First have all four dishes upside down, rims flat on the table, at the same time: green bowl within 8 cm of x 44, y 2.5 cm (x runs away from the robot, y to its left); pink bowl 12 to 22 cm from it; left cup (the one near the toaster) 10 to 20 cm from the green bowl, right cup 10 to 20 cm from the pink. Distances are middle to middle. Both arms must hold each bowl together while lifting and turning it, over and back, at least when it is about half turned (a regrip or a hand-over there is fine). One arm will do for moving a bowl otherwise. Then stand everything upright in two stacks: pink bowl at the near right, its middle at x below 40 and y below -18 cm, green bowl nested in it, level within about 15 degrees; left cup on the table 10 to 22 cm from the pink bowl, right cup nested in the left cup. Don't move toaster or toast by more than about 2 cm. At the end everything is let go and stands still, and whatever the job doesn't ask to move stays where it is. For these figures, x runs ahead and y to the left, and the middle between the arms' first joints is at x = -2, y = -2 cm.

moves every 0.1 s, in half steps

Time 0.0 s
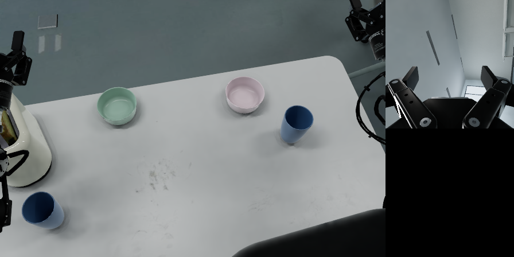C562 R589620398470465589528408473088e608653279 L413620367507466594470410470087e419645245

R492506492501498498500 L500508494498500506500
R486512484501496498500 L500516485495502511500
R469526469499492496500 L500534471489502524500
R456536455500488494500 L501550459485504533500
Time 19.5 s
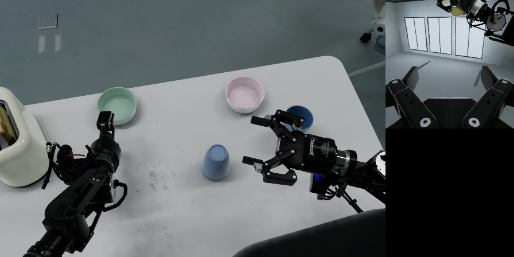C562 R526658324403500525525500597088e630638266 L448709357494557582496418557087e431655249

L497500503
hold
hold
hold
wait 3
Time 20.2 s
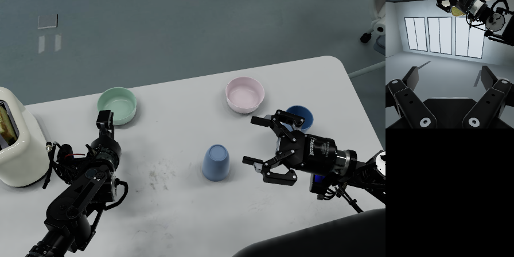C562 R526658324403500525525500597088e630638266 L448709358493557582496418557087e432655249

L500500500499500498460
L500500500499500498460
L500498500500500500463
L499498502501500502482
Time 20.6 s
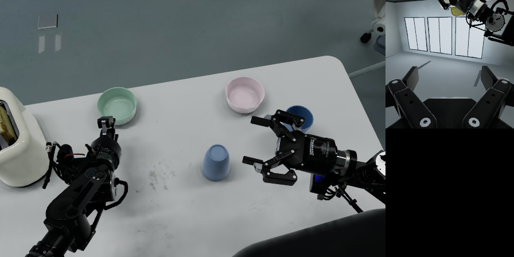C562 R526658324403500525525500597088e630638266 L448709357493558581495418558042e432655249

L499498502502500501493
hold
hold
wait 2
L498506508
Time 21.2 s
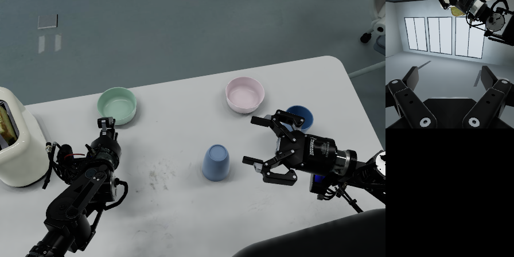C562 R526658324403500525525500597088e630638266 L448710358493557582495418557038e433656250

L498514514
L497532532
L500542548
L496544545
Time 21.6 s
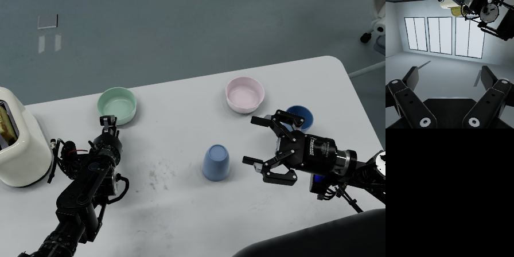C562 R526658324403500525525500597088e630638266 L447717364494557582495418557038e441656255

L500536539
L498526529
L501516521
L501506513
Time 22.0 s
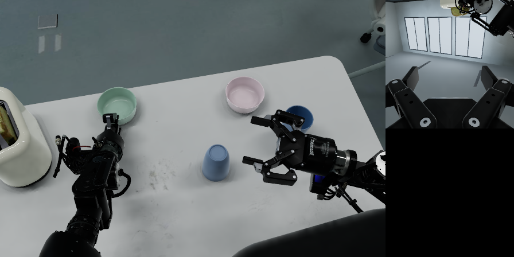C562 R526658324403500525525500597088e630638266 L447723369494557582495418557038e453654263

L500498506
L501494504
L501496502
L501496502
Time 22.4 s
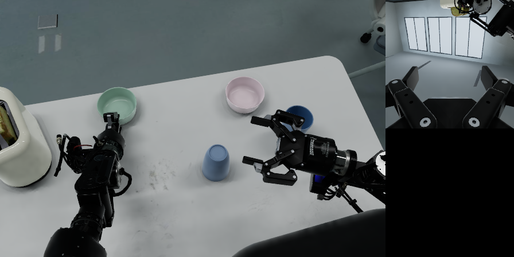C562 R526658324403500525525500597088e630638266 L447723369494557582495418557038e455653264

hold
hold
L499498502498500499462
L499498502498500499462
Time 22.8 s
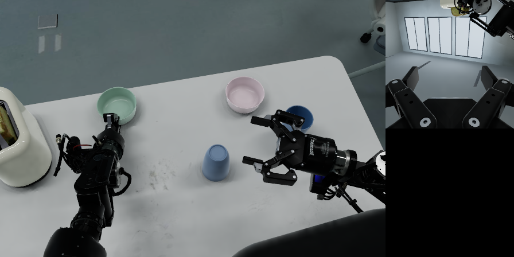C562 R526658324403500525525500597088e630638266 L447723369493558581495418558016e455653264

L499496502500500500476
L504498501502500501494
hold
hold
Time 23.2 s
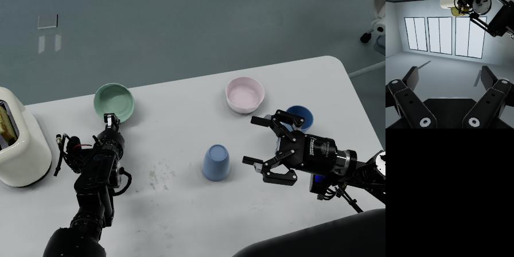C562 R526658324403500525525500597088e630638266 L447723369493558582495418557003e454653263

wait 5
L501484498
L501468496
L510446486510510492498
L519434476521518485498
